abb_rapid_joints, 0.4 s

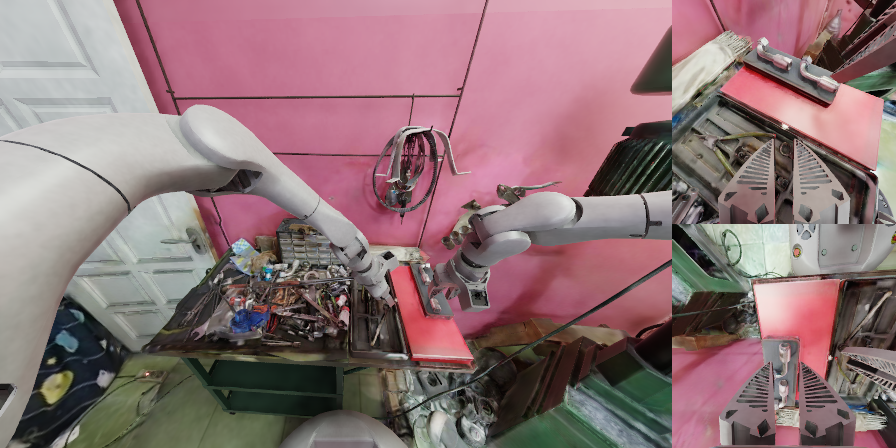R joints 88 -74 -157 -129 -39 23 56, 460 -309 138, 33 -8 -94, 10 99 -5, 45. L joints -60 2 139 -92 -122 15 3, 497 -158 70, 19 -45 -87, -90 -44 3, 32. Base. Camera 46 24 649, 86 1 -50, 1 -100 0
T_ROB_R: MoveAbsJ [87.8,-74.1,-157.3,-128.9,-39.4,22.8,55.8], vmax, fine, tool0;
T_ROB_R: g_MoveTo 44.8;
T_ROB_L: MoveAbsJ [-59.6,2.3,138.8,-92.4,-122.2,15.1,3.4], vmax, fine, tool0;
T_ROB_L: g_MoveTo 31.7;
Set_base [0.0,0.0,0.0];

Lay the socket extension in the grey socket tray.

T_ROB_R: g_MoveTo 46.1;
T_ROB_L: MoveAbsJ [-62.6,4.2,138.1,-97.8,-123.4,15.0,5.5], vmax, fine, tool0;
T_ROB_L: g_MoveTo 31.1;
Set_base [-0.2,0.3,0.0];
